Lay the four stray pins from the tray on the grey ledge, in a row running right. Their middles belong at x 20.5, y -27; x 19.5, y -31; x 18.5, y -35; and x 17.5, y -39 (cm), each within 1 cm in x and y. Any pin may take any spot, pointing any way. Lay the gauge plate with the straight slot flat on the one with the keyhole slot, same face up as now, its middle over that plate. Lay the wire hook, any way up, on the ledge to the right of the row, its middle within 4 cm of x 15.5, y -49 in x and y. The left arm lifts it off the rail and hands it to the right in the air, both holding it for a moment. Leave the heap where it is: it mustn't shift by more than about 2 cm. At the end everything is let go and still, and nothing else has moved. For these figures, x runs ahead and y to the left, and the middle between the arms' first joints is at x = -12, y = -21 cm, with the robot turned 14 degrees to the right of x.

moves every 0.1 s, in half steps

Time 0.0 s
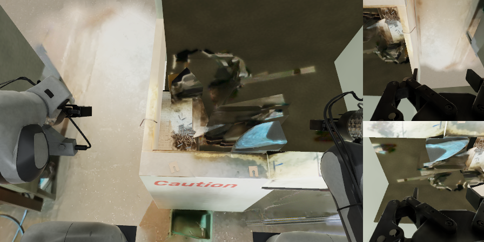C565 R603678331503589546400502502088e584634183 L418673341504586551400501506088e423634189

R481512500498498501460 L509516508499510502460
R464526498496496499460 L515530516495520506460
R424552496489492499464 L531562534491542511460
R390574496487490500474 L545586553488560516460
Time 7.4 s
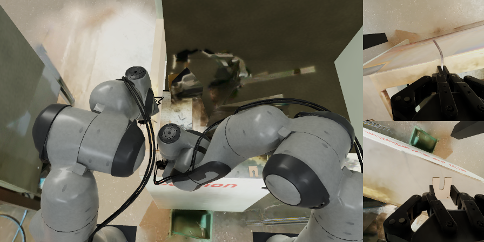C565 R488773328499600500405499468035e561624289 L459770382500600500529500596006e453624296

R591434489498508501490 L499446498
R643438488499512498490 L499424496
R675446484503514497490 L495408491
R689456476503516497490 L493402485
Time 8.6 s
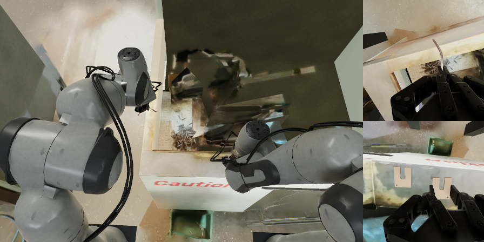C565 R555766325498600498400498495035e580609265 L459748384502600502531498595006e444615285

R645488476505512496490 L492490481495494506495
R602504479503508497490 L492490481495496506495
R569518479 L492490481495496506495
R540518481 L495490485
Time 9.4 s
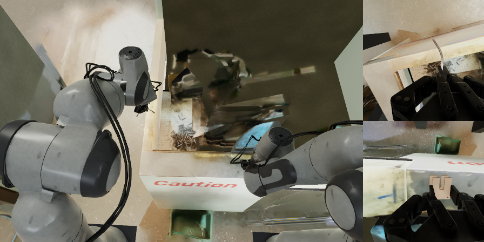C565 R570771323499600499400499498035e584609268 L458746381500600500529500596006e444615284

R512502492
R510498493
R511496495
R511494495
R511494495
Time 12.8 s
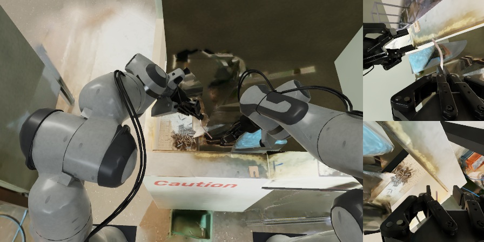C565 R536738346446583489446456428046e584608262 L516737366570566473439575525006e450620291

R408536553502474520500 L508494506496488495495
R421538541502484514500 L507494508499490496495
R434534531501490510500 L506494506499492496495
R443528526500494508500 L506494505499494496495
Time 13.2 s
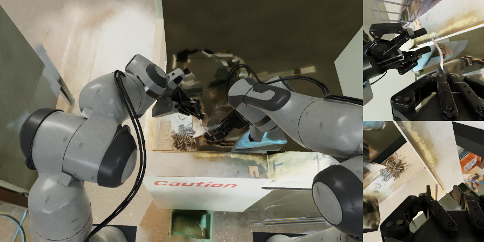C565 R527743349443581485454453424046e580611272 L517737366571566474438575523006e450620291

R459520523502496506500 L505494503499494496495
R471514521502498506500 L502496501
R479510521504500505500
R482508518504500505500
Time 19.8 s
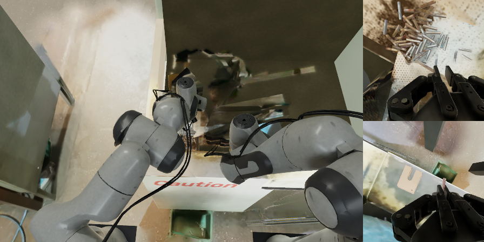C565 R556771320511597479409501458005e577612273 L505818405506600501450502587018e474678317

L501502498
hold
hold
R502496499
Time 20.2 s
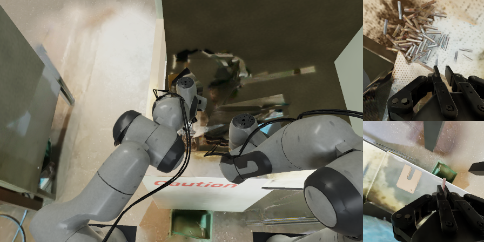C565 R555771320511597479409501458005e577612273 L505818405506600501450502587018e474679318

R502496499
hold
hold
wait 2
R500496500502500499517 L498506499
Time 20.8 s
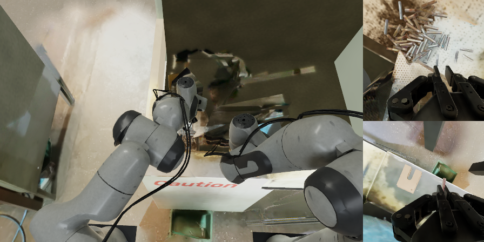C565 R555771320511597479409501458006e577612273 L505818405506600501450502587018e474679318

R499496498502500499517 L495514497
R501496498500500500515 L495524497
R501498496500500500505 L495532497
R499484498 L496538501
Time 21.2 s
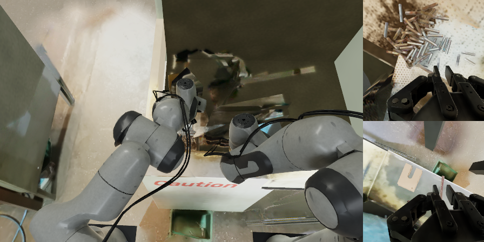C565 R555771321511597480409502458021e577612272 L504821404505600500450503587018e474680318

R498468501 L499540504
R501432510 L500538506
R506402519 L503534510
R530392537 L504530511
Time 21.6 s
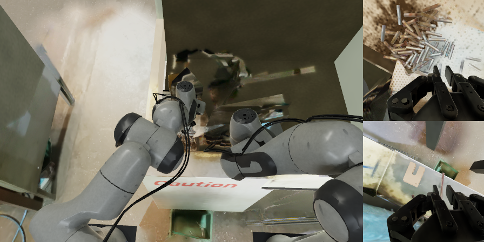C565 R556763323512597481409503458021e579610266 L504826403505600499450504587018e473684319

R554394548 L504524511
R586418555 L505520511
R606440560495500504500 L505518511
R615458561494498502500 L505516511
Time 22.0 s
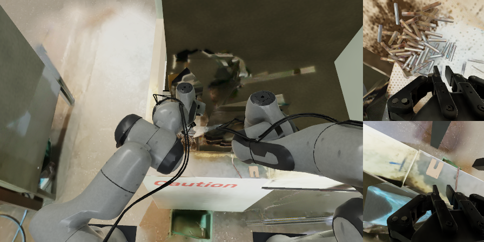C565 R568750332511598482409503460021e584607258 L504828403505600499450504587018e473687319

R617468562494496500500 L504514511
R613472562494496500500 L503514510
R607472562492496500500 L503512510
R592478555492496500500 L503512510
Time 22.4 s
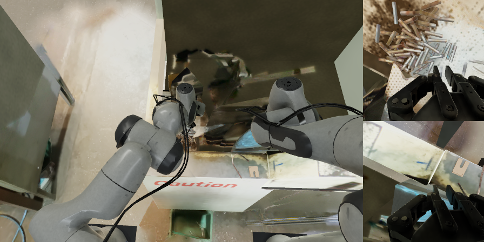C565 R585745340511598482408503460021e587607258 L504829403505600499450504587018e473688319

R580486551492496500500 L503512510
R560494540492494500500 L505510509
R545500530492494500500 L505508509
R525504520492494500500 L504506507
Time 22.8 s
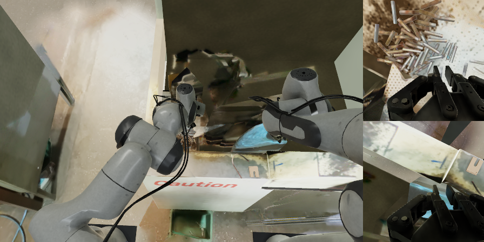C565 R594742345511598482408503460021e588608260 L504830403505600499450504587018e473689319

R514506512492496500500 L502506508
R509506508492496500500 L502504508
R506506506494496500500 L502504508
R506506506494496500500 L502504506
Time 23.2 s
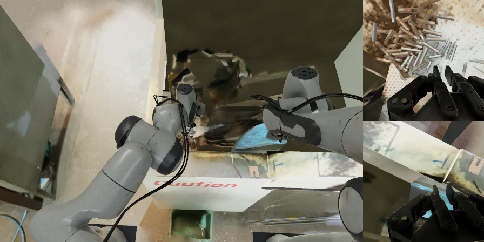C565 R595742346511598482409503460021e588608261 L504830404506600500450503587018e473689319

R506504506494496500500 L501504502
R506504506494496500500
R504504507
R501504504
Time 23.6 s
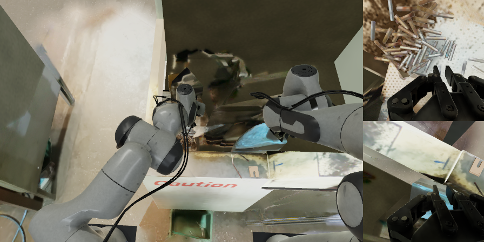C565 R596743347512597480409502458021e588608263 L504830404506600501450502587018e473689319

hold
hold
R495498497
R498496499
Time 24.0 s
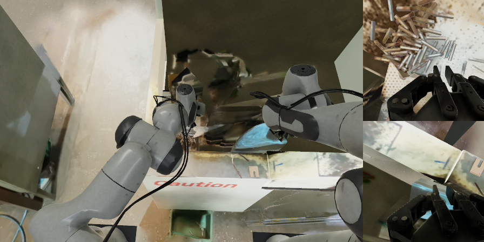C565 R596743347512597479409502458021e588609265 L504830404506600501450502587018e473690319

R499496498
R499496498
R499496498
R499496498
R499496498
R499496498 L499502498500500500482
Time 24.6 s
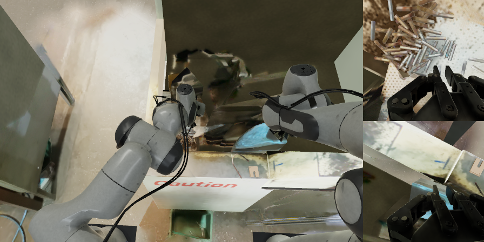C565 R596743347512597479409502458021e588609265 L504830405506600501450502587017e472690319

R499498498 L499500498500500500482
R499498496 L499500498498500501485
L500500494498502501494
L500500494498502501495
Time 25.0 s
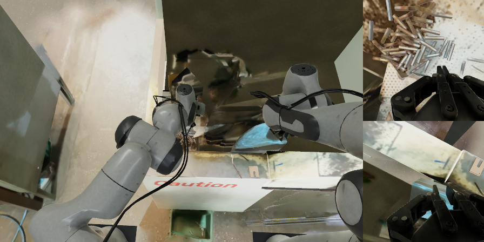C565 R596743347512597479409502458021e588608264 L504830405506600501450502587005e472689319

L500500494498502501495
R499502496 L496482493498500501495
R499502496 L493464490
R499502496 L485424486
L478384482
L474332468
L471294452
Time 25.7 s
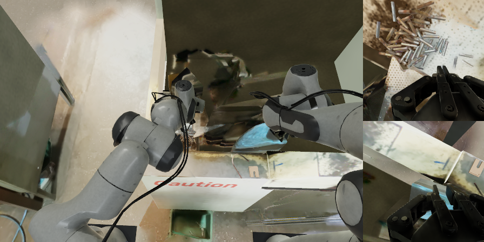C565 R596743346512597479409502458021e588608264 L503820406506600502449501586005e472679318

L474280416
L478280381
L483292348497504503495
L483304329
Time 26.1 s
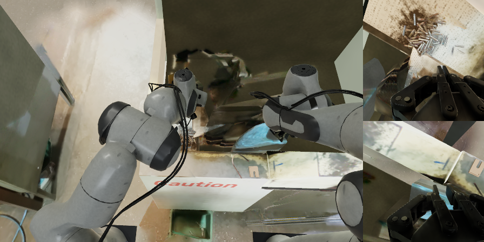C565 R596743346512597479409502458021e588608264 L505792397507600502451501587005e471653310

L482314319
L481322315
L479334310499496502495
L478346304
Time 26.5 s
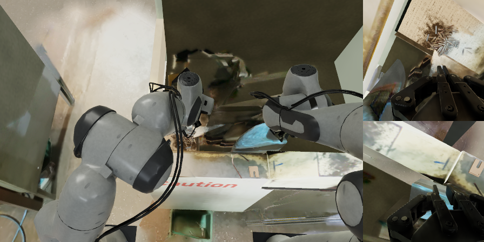C565 R596743346512597479409502458021e588608264 L507770375505600502453500588005e467630292

L473384289500494500495
L472416279
L469468282
L465506291
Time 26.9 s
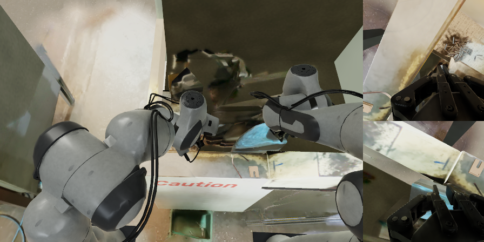C565 R596743346512597479409502458021e588608264 L508760348504600503452499588005e458616277

L466540341
L469560386
L476554434
L481544464
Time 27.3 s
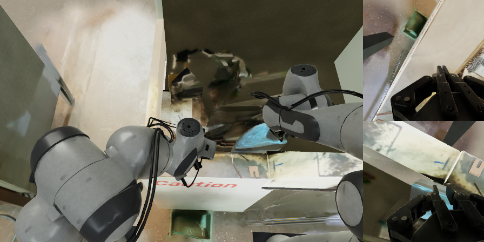C565 R596743346512597479409502458021e588608264 L506768331504600503451499587005e457615273

L485532484
L485524492
L484514495
L486506496
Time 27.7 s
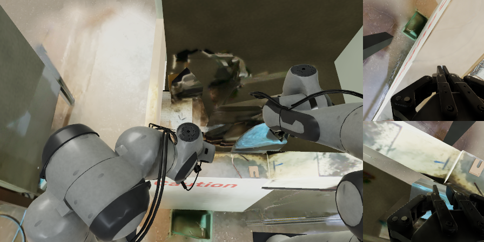C565 R596743347512597479409502458021e588608264 L505772330504600503450499587005e460617275

L488500495
L490498495
L490496495
L490496495
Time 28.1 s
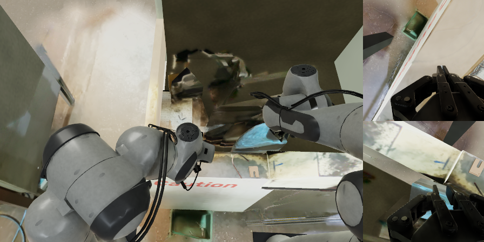C565 R596743347512597479409502458021e588608264 L505772330504600503450500587005e460617275

L490496495
L490496495
L492496494
L494496495
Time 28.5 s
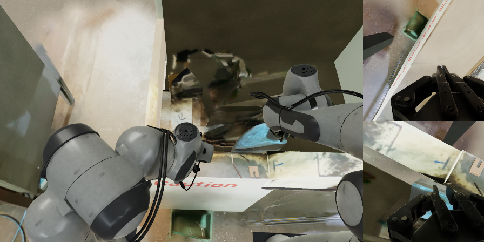C565 R596743347512597479409502458021e588608264 L504773330505600502450500587005e460617275

L497494497
L499494496
L499494498
L499494498
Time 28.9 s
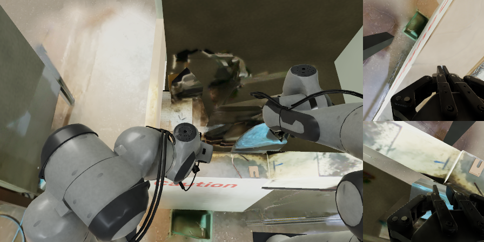C565 R596743347512597479409502458021e588608264 L504772330505600503450500587005e460616275

hold
hold
hold
hold
hold
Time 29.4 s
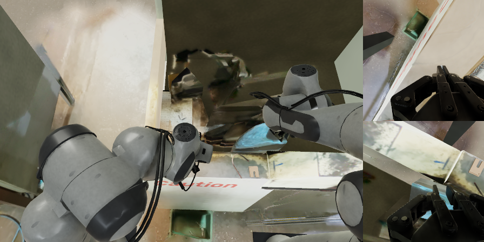C565 R596743347512597479409502458021e588608264 L504772330505600503450500587005e459616274

L500502500501500502514
L501502502501500502513
L500502500501500502513
hold
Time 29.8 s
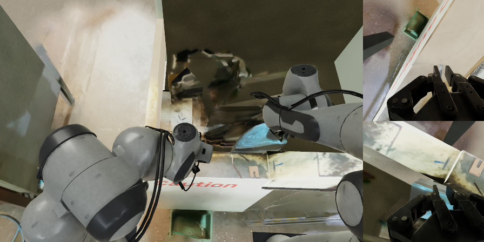C565 R596743347512597479409502458021e588608264 L504772330505600503450500587018e459616274

L501478502
L501454502
L498420534499482502500
L496392562497464503500
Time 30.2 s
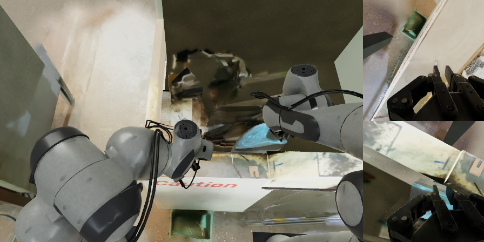C565 R596743347512597479409502458021e588608264 L504766333504600504448499585018e456614273

L491406607497442503500
L491430641497426503500
L488480660495424506500
L488522673497426509500
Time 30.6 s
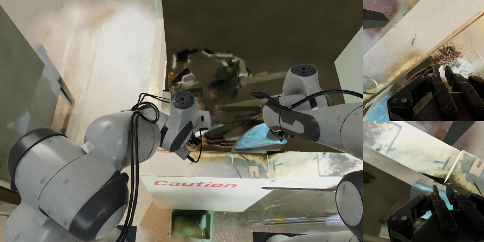C565 R596743347512597479409502458021e588608264 L501754352504600504423500564018e452614274

L493566676495432510500
L498598678495438510500
L503622675495444510500
L506634672494450508500
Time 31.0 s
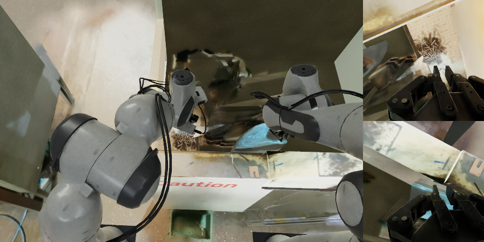C565 R596743347512597479409502458021e588608264 L496763376499600504407497538018e464625288

L512642668495452506500
L514644667495454504500
L515646665494456502500
L516648662494456500500
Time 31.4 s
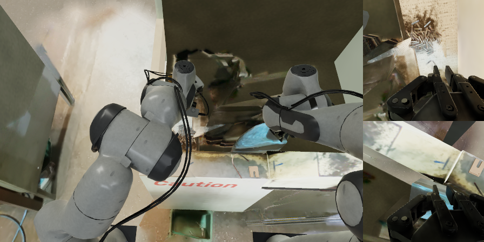C565 R596743346512597479409502458021e588608264 L494780398494600503402494517018e472646304

L518662649496462499500
L520676634495466497500
L523680604497476497500
L526676578496482495500
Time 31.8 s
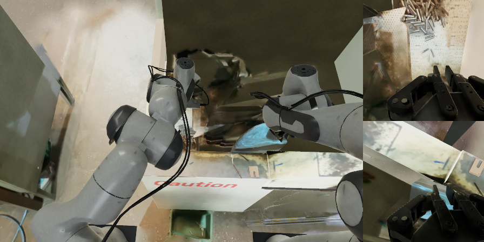C565 R596743346512597479409502458021e588608264 L493801415492600501400492503018e472672317

L527644553498488494500
L528612535498492494500
L527570525498494494500
L524538518498494492500
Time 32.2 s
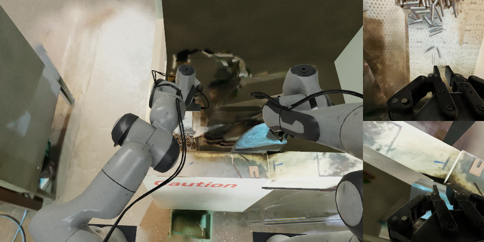C565 R596743347512597479409502458021e588608264 L494816420492600502400492501018e470690321

L519520513498494492500
L514512506496494493500
L511514503496494495500
L510516499496494495500
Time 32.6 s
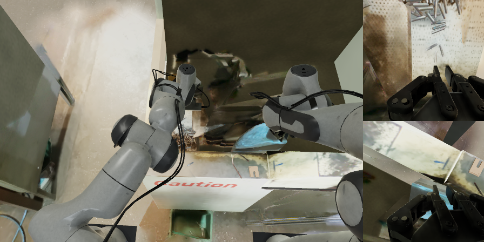C565 R596743347512597479409502458021e588608264 L495816421493600501400493500018e469693321

L509516501496496495500
L509510501
L507504504
L505498503
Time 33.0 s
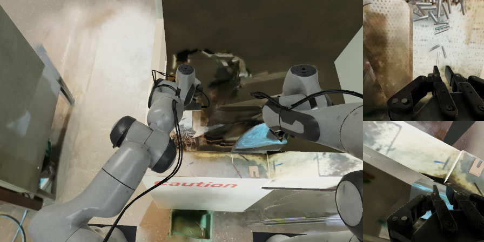C565 R596743347512597479409502458021e588608264 L496818421495600500400495499018e467696322

L504496501
L504496499
hold
hold
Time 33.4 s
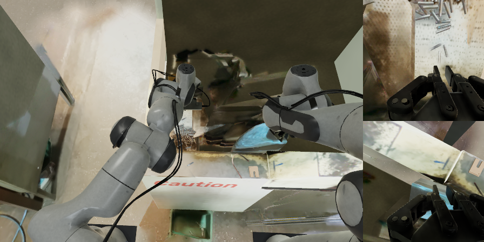C565 R596743347512597479409502458021e588608264 L496818421495600500400495499018e467696322

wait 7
L497506497
L497514497
L495524497
L495530497
L496534501
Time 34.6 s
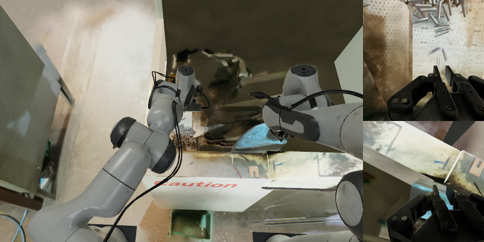C565 R596743347512597479409502458021e588608264 L495821419494600498400494499018e467698322

L500536506
L502534512
L503530516
L503526516
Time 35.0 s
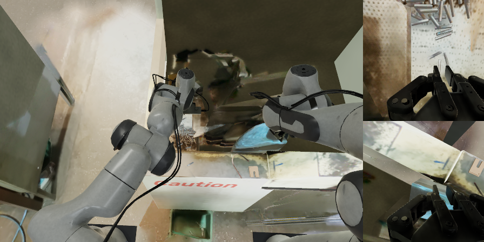C565 R596743347512597479409502458021e588608264 L495826419494600498400494499018e466702321

L503520516
L503516516
L502514514
L502512514
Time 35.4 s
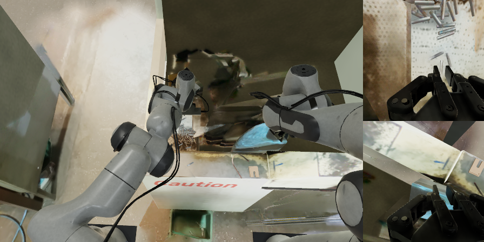C565 R596743347512597479409502458021e588608264 L496828419494600499400494499018e465705321

L500512513
L500510513
L499510511
L499508511
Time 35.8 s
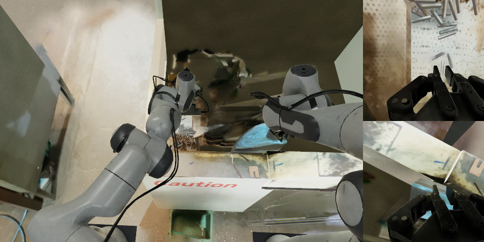C565 R596743347512597479409502458021e588608264 L496830419495600499400495499018e464708321

L499506511
L499506511
L499506511
L497504511e483514505
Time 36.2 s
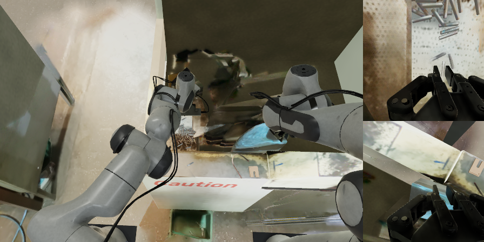C565 R596743347512597479409502458021e588608264 L496830419495600499400495499018e464709321

L497502511e485510505
L497502509
L495504510
L496502507
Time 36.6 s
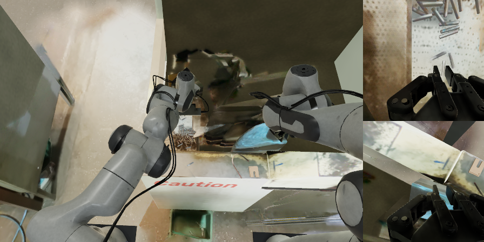C565 R596743347512597479409502458021e588608264 L496830420495600499400495499018e462710321

L496502507
L497502505
L499502504
hold
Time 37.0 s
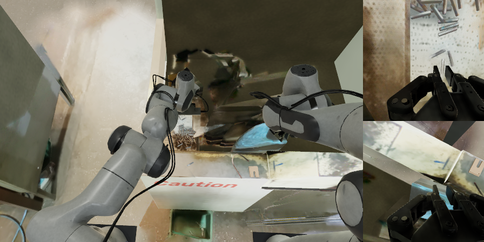C565 R596743347512597479409502458021e588608264 L495830421495600500400495499018e462711321

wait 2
L501502498
L501502496
L499502496
L499502496
L499502496
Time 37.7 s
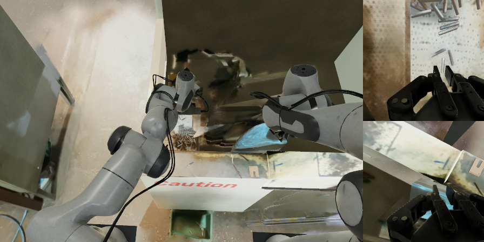C565 R596743347512597479409502458021e588608264 L496830421495600500400495499018e461711321

L499502496500498500482
L499502496500498500481
L499502496500500500484
L497500497501500502494
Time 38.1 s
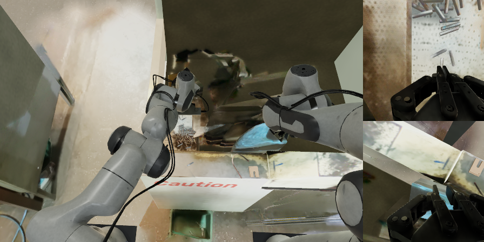C565 R596743347512597479409502458021e588608264 L496830421495600500400495499005e461711321

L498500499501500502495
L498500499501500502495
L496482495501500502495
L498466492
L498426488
